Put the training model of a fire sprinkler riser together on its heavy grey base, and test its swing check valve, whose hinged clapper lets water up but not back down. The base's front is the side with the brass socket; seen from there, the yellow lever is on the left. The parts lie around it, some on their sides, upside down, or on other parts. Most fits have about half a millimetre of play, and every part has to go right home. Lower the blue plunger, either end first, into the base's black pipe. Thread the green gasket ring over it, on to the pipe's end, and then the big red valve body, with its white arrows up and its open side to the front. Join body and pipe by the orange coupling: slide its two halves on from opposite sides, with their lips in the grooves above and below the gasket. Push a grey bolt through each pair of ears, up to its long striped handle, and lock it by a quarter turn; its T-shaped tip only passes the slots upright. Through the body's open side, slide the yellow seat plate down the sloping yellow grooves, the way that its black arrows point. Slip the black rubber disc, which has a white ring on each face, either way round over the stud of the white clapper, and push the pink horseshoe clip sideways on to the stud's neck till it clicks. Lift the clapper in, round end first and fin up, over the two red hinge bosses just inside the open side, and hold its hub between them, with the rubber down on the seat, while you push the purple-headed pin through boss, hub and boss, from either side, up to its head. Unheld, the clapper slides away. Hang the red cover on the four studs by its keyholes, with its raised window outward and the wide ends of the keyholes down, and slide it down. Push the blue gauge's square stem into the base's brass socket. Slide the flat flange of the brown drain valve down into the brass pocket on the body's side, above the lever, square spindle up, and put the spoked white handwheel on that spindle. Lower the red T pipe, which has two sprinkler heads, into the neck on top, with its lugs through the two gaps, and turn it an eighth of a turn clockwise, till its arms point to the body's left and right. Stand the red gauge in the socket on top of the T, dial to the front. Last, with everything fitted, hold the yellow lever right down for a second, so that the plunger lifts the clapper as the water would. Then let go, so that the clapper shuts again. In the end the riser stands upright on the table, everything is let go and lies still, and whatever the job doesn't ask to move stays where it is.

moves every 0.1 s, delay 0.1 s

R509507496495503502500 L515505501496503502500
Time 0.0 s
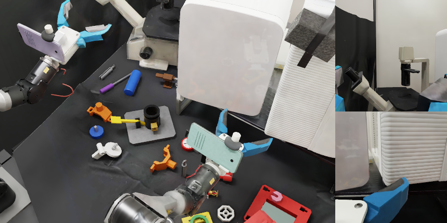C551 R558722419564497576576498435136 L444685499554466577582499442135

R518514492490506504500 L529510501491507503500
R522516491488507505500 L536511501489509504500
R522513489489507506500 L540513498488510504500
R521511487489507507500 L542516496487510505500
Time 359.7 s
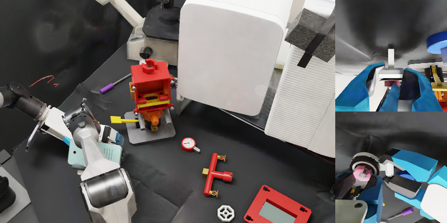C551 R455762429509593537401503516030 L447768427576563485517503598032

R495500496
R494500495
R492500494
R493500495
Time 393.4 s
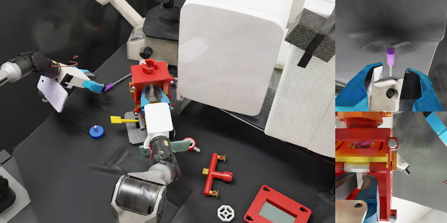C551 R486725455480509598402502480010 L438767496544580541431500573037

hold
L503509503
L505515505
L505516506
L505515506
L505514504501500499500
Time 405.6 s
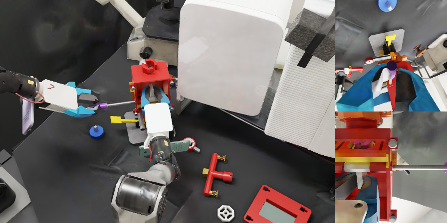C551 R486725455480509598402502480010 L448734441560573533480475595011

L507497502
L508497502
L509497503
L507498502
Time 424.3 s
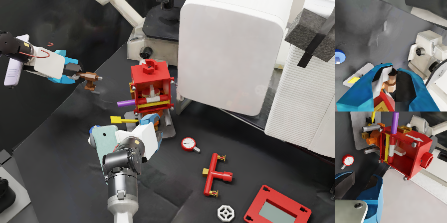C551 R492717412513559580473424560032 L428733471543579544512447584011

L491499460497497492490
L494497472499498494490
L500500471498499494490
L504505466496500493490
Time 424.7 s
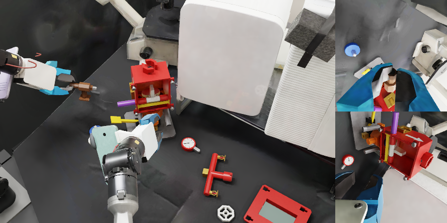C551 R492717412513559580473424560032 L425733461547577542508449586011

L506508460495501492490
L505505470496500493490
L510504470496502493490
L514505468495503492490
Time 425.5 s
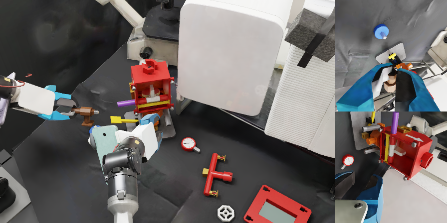C551 R492717412513559580473424560032 L430739438560575529506459591011

L527503463492508491490
L522501471494506493490
L524499471494507493490
L527497469493508492490
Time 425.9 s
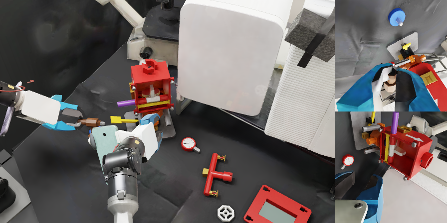C551 R492717412513559580473424560032 L437740428567572519510466594011

L532496466491510491490
L524496475493507493490
L525496477492507494490
L528496475490509494490
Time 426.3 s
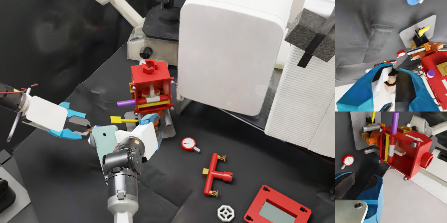C551 R492717412513559580473424560032 L444739420573568508516472595011

L533496471489510494490
L539491482491508492490
L542487495494504491490
L541485506497501491490
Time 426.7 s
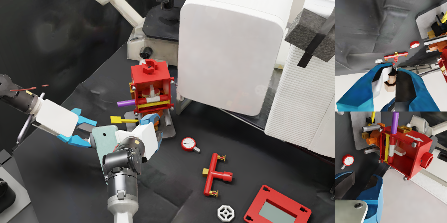C551 R492717412513559580473424560032 L454738411576564493525481595011

L539485516499497491490
L536486520501495492490
L532488522501495493490
L528489520501495494490
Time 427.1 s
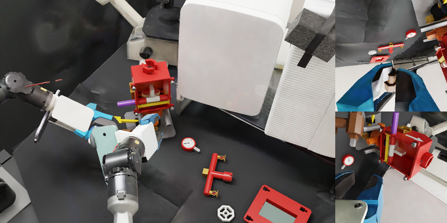C551 R492717412513559580473424560032 L466734416581558494521480596011

L520492514500497495490
L517494510500497496490
L516496508500498497490
L516497507500498497490
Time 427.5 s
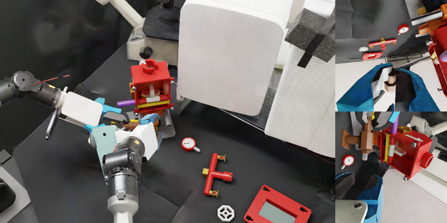C551 R492717412513559580473424560032 L473733420584554498517479596011

L514497506500498497490
L512497506
L511497505
L511497505501499498490
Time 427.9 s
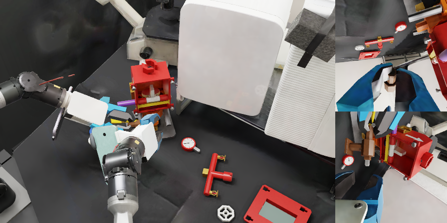C551 R492717412513559580473424560032 L476733422585553499515478596011

L511497505
L509497504
L506497502
L504497501
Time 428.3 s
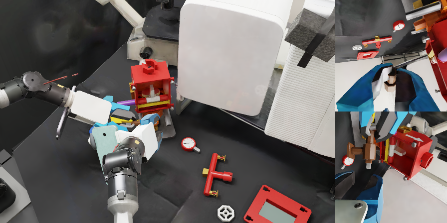C551 R492717412513559580473425560032 L478733423585553500514477596011

L504497500
L504497500
L503497500
L502498501
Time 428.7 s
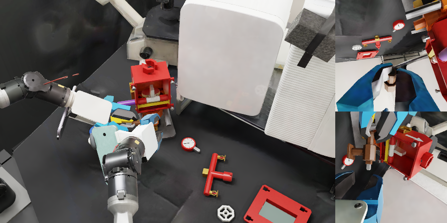C551 R492717412513559580473425560032 L479733423585552500514477596011

L502499501
hold
hold
hold
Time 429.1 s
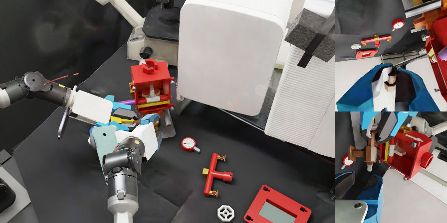C551 R492717412513559580473425560032 L479732423586552500514477596011

hold
R500504507503503498500
R500508513506506497500
R499508512506505498500
R499508513504503499500
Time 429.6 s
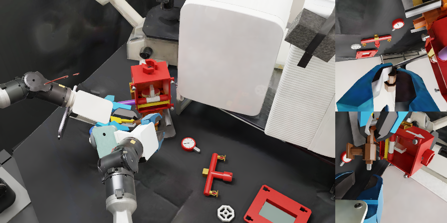C551 R493718413518556581473424559032 L479732423586552500514477596011

R498507513
R497508512
R496507509
R498506507
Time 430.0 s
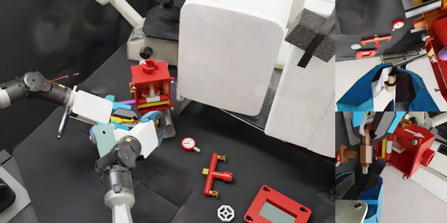C551 R493720417520554582473423558032 L479732423586552500514477596011

R499506507
R500507508
R499507508
R499507508
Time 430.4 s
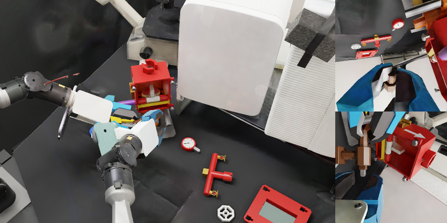C551 R494721420520554582473423558032 L479732423586552500514477596011

R499506505
R499504503
R498503501500499501467
R498503501500499501467
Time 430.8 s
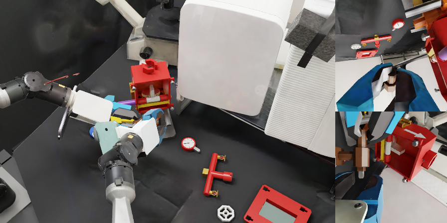C551 R494722421520554582473423558025 L479732423586552500514477596011

R497503501500499501483
R496502501501499501493
R496503501501499501493
R496502501500499501493
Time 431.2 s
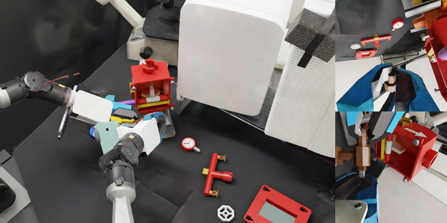C551 R495722421521554582473423558008 L479732423586552500514477596011

R497501500
R498500500 L499498499
R498500500
hold
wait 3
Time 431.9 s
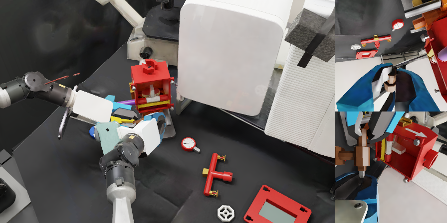C551 R495722421520554582474423558008 L479733423586552500514477596011

L500499499499499500526
L500499499499499499526
L500499499500499499518
R501498500 L499502500
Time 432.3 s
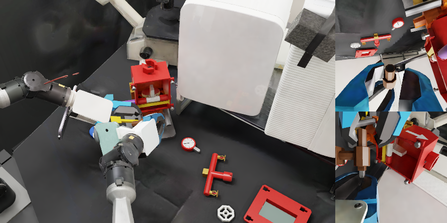C551 R494723421519555581474423558008 L480731423586550500513478597036

R502497500 L499505501
R502498500 L499506501
R502498500 L499505501
R502498500 L492500500
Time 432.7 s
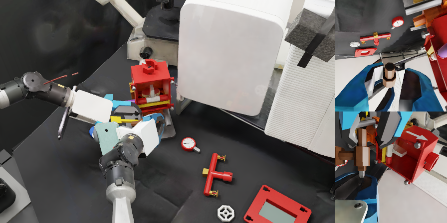C551 R494723421519555581474423558008 L479731423586551500512478597036

R502498500 L484494499
L478489499
L475489498
R498500500500496494493 L482497497496501502500
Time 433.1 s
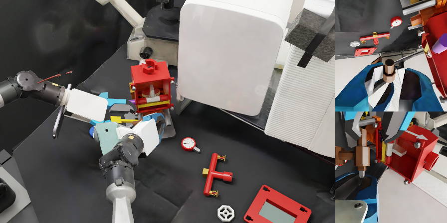C551 R494723421520554582473423558008 L474728423587550501512476596036

R495501500499492488493 L491504496493501501500
R492501500499489483493 L496508496491501501500
R490499501499488481493 L499510496490501500500
R490498501500487481493 L500512496489501500500
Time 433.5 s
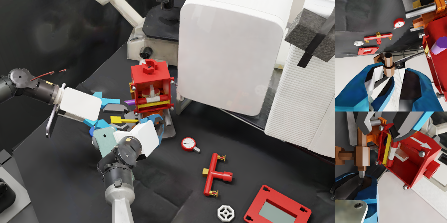C551 R492725421520554582457430557008 L472728422586550498513482597036

R490497501500487481493 L501514495489501500500
R490497501500487480493 L501513495489501500500
R490497501500487480493 L501513495489501500500
R491496500500487480493 L501513495489501500500
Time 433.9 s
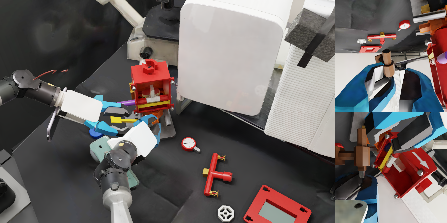C551 R489726421519552583438440552008 L472731421587550494513490599036

R491496500499487480493 L501512495489501500500
R491497500499487480493 L501512495489502500500
R491497500499487481493 L501512495489502500500
R491498500499487481493 L501512495489502499500
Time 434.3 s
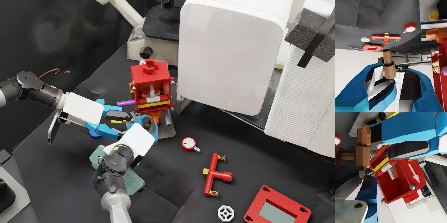C551 R487726422518551584420457542008 L473734420587549489513499599036

R491498500500487480493 L501512495489501499500
R491498499500488480493 L500511495489501499500
R492497499500488481493 L500511494489502499500
R495496499500492486493 L500508495491502500500
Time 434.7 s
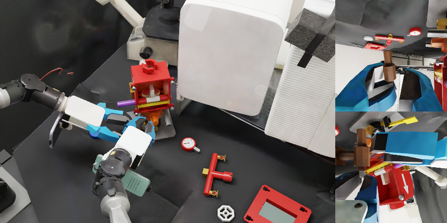C551 R483727422515549586407478529008 L473738419587547484513510599036

R496496499500492486493 L500507495491502500500
R495497499500491485493 L500508495491501500500
R497498499500492487493 L500507495492501499500
R498497499500495492493 L500505496494501499500
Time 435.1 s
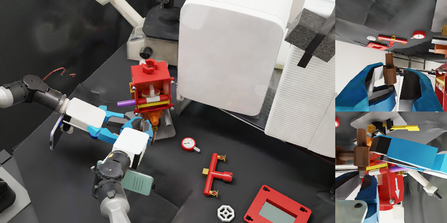C551 R481727422514549586403490521008 L473740418587546481514515598036

R500496499500498497493 L500502497496501499500
R502496499 L499501498496501500500
R502496499 L499501498497501500500
R501495499 L499501498497501500500
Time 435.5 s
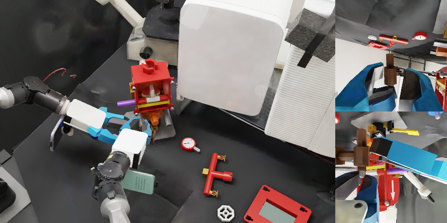C551 R480727422513549586402496517008 L473740417587545479514518597036

R501496499
R501497500
R502497500
R502498500
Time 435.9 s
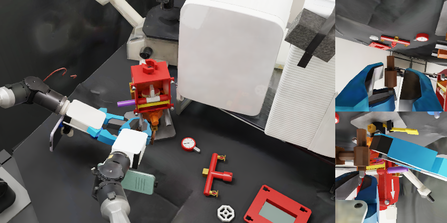C551 R480726422513548587402495517008 L473741417587545478515520597036

R502499500
hold
hold
L505504499
L510509497
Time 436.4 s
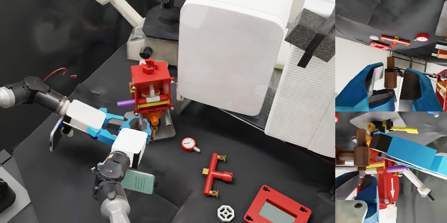C551 R480726422512548587402495517008 L473741417587545478514520597036

L509509498
L510509498
L510509498
L510509498
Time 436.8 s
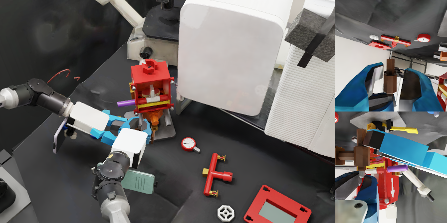C551 R480726422512548587402495517008 L476742416587544477514522597036

L507507499
L507506499
L507507498
L509507498
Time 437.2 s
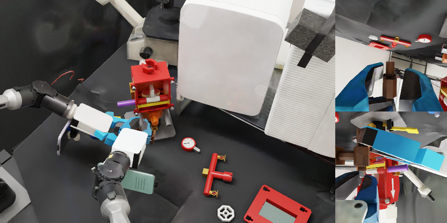C551 R480726422513548587402495517008 L478744416587544477514522597036

L509507498
L506506499
L504504500
L502503500
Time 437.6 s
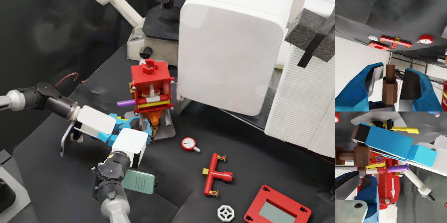C551 R480726422513548587402495517008 L480745415587544477514522596036

L502503500502500501464
L501503500502500501464
L501502500502500501480
L501502502502500501489
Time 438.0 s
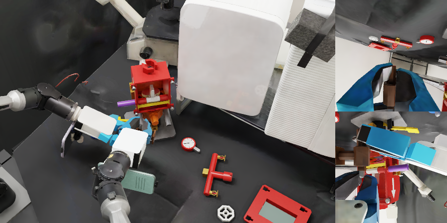C551 R481726422513548587402495518008 L481745415587544477514522596012

L501502502502500501489
L500502502502500501489
L500502502
L500501502
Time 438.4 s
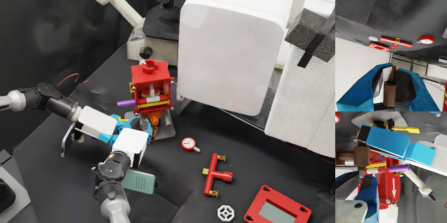C551 R481726422513548587402495518008 L481745415587545477515521597012

L500501502
R498500500 L499501502
L499501502
hold
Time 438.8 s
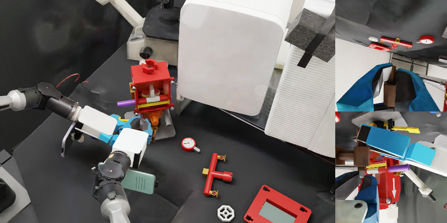C551 R481726422513548587402495518008 L481745415586545477515521597012

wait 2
R499500500500500500524
R500500500500500500524
R500500500500500500516
L501496494498501498490
L501495493498501498490
